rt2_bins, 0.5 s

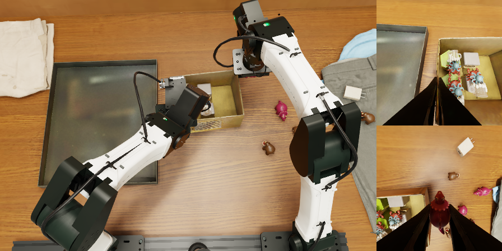R 456 -145 126, 24 -8 -97, 2 -100 9, 31. L 370 62 90, 65 5 -76, 7 -100 -1, 5. Camera 17 29 898, 34 0 -94, -2 -100 -1

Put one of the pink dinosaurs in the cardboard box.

0 107 167 120 125 128 136 255 128 128 128 128 128 128 255
